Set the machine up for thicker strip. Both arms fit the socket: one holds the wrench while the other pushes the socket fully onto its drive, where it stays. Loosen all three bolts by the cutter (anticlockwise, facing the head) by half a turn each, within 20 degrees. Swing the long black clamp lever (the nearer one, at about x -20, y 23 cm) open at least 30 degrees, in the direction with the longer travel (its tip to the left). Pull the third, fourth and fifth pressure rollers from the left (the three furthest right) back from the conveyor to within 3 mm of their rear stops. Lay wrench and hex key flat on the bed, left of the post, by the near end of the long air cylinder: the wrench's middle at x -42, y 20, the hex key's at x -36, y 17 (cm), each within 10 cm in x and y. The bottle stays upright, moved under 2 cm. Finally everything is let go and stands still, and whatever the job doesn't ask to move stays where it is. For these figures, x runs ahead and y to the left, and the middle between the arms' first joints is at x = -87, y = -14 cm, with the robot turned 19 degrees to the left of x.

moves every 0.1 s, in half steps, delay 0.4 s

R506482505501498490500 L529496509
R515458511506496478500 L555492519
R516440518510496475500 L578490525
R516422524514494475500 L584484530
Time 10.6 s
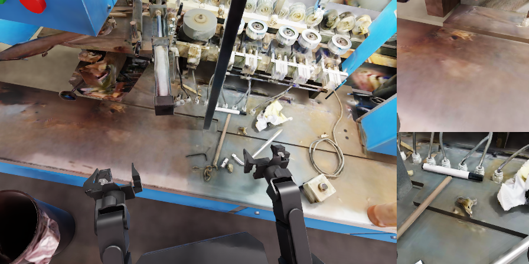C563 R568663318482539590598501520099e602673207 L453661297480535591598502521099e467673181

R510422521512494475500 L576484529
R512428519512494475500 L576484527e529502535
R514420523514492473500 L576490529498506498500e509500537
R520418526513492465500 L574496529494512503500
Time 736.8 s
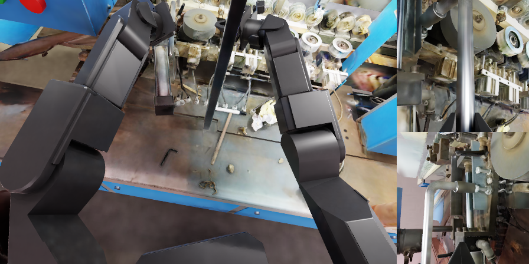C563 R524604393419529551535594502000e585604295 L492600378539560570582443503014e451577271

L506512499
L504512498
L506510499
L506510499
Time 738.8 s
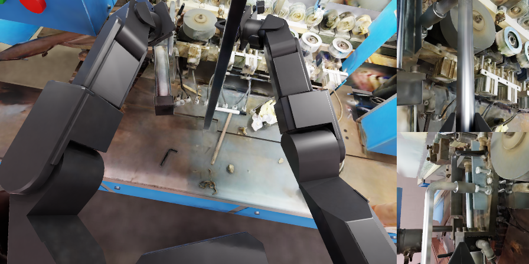C563 R524604393419529551535594502000e585604295 L492600378540559570581441503014e450577271

L516506495
L516506495
L514504497
L510504499
L510504499
L506504499
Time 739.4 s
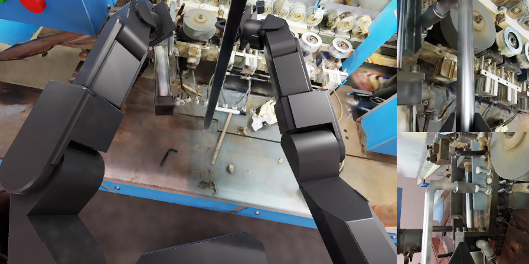C563 R524604393419529551535594502000e585604295 L492600378540559570581442503014e450577271

L504504498
L502504498
L500502498
L498504500
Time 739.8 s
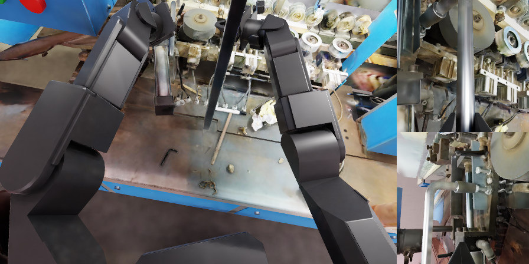C563 R524604393419529551535594502000e585604295 L493601378540559570581441502014e450577271

L498504502
L498504502
L496502502
L498496502
L498492500
L498494500
L498492500
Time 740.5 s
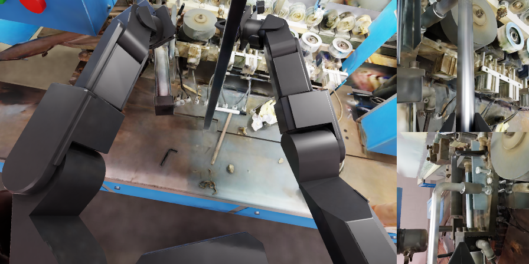C563 R524604393419529551535594502000e585604295 L493603378541560569581441502014e450578271

L498492502
L498492502
L500494500
L500494500
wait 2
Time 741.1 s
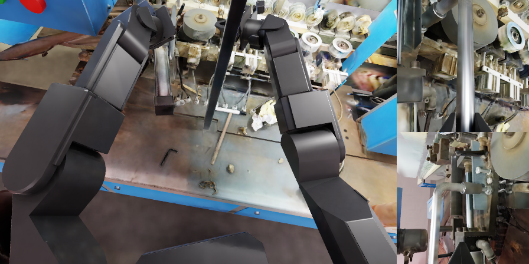C563 R524604393419529551535594502000e585604295 L493603378541560569581442502014e450578271

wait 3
L502500500502496504490
L506502503503492508490
L510506499505490512490
L514508499505490514490
L518512498503492514490
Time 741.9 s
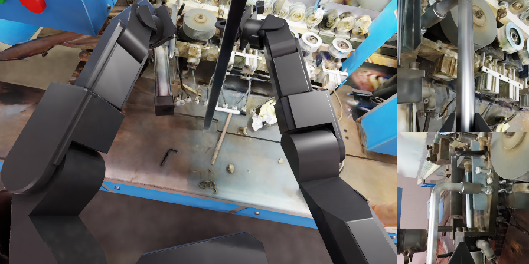C563 R524604393419529551535594502000e585604295 L493602378540559570581442503014e451578271

L516512497501492512490
L516512497501492512490
L514510499501490514490
L512510499501490514490
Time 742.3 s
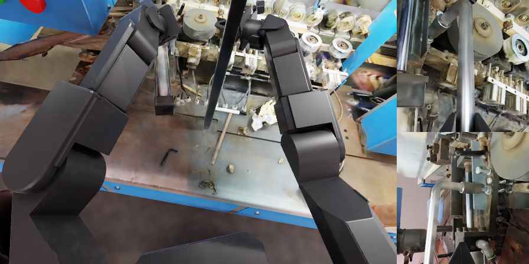C563 R524604393419529551535594502000e585604295 L493601378530559575584447508014e451577271

L510508499501490514490
L508510499501490512490
L508510501501490514490
L508510501501490514490
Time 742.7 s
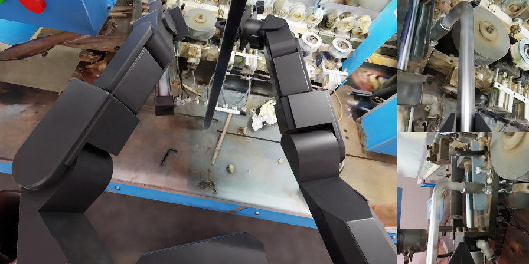C563 R524604393419529551535594502000e585604295 L495602379520560578588453513014e455577272

L508510501499488514490
L508510501499488512490
L506508503499488510490
L506508503498490504490
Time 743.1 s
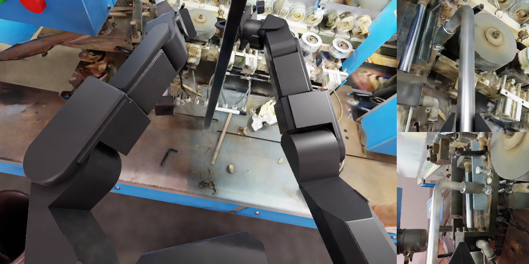C563 R524604393419529551535594502000e585604295 L497602379510559580590460518014e459575273

L504508502498488500490
L504508502498488498490
L504510502496488496490
L500508502496492496490
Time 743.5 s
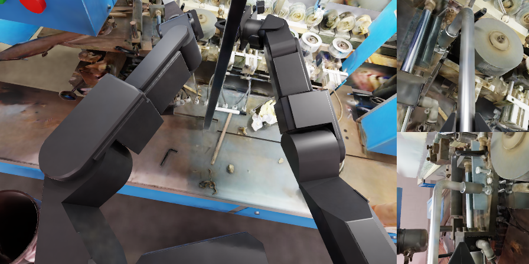C563 R524604393419529551535594502000e585604295 L499602379500559581591466524014e464574275

L498510500
L496510500
L496510500
L494510499
